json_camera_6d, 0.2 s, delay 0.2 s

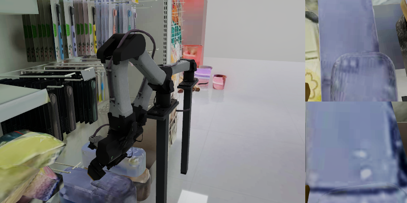R -178 236 1144, -60 60 54, 40 -35 84, 94. L -188 247 862, -54 63 55, 47 -32 82, 93. Camera 848, 0 -94 -33
{"right": {"position": [-0.178, 0.236, 1.144], "rotation": [-0.692, -0.721, 0.028, 0.403, -0.354, 0.844], "gripper": 0.094}, "left": {"position": [-0.188, 0.247, 0.862], "rotation": [-0.699, -0.704, 0.125, 0.470, -0.321, 0.822], "gripper": 0.093}}

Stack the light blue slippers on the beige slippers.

{"right": {"position": [-0.181, 0.216, 1.131], "rotation": [-0.692, -0.720, 0.043, 0.403, -0.337, 0.851], "gripper": 0.094}, "left": {"position": [-0.188, 0.247, 0.861], "rotation": [-0.700, -0.703, 0.127, 0.470, -0.319, 0.823], "gripper": 0.094}}
